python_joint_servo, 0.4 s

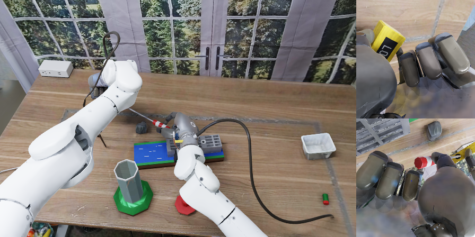R joints -39 -13 -43 -104 -17 -48 -11, 625 43 120, 35 65 -67, -80 58 15, 14, tips -53 -151 229, -53 -175 229, -27 -144 133, -6 -146 124, 10 -148 125. L joints -13 5 68 -34 46 50 -51, 717 234 119, -27 10 -96, 60 80 -9, 40, tips -65 140 224, -67 194 225, -29 150 123, -9 152 120, 9 156 115. Camera 20 -27 878, 65 1 -76, 2 -100 0
right.servo_j([-0.688, -0.233, -0.747, -1.814, -0.291, -0.836, -0.184])
right.gripper.move(0.014)
right.move_thumb(-0.053, -0.151, 0.229)
right.move_index(-0.053, -0.175, 0.229)
right.move_middle(-0.027, -0.144, 0.133)
right.move_ring(-0.006, -0.146, 0.124)
right.move_little(0.010, -0.148, 0.125)
left.servo_j([-0.221, 0.094, 1.184, -0.598, 0.810, 0.868, -0.887])
left.gripper.move(0.040)
left.move_thumb(-0.065, 0.140, 0.224)
left.move_index(-0.067, 0.194, 0.225)
left.move_middle(-0.029, 0.150, 0.123)
left.move_ring(-0.009, 0.152, 0.120)
left.move_little(0.009, 0.156, 0.115)

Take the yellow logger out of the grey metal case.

right.servo_j([-0.682, -0.219, -0.750, -1.792, -0.293, -0.839, -0.188])
right.gripper.move(0.000)
right.move_thumb(-0.053, -0.150, 0.229)
left.servo_j([-0.224, 0.088, 1.184, -0.581, 0.811, 0.865, -0.879])
left.gripper.move(0.000)
left.move_index(-0.067, 0.195, 0.225)
